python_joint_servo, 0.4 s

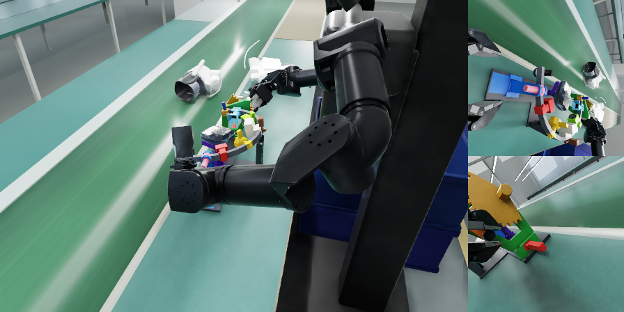R joints 9 -30 -14 -67 -152 73 -50, 335 -283 113, 40 81 -44, -65 -9 -75, 16. L joints 25 75 -3 -105 42 -1 -49, 359 301 201, 26 -79 -55, -94 -33 3, 64. Camera 52 989 788, 21 -79 -57, -97 -26 0
right.servo_j([0.154, -0.532, -0.248, -1.166, -2.652, 1.276, -0.875])
right.gripper.move(0.016)
left.servo_j([0.441, 1.316, -0.044, -1.825, 0.731, -0.021, -0.862])
left.gripper.move(0.064)

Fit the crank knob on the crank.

right.servo_j([0.032, -0.456, -0.444, -1.079, -2.015, 1.528, -0.271])
right.gripper.move(0.014)
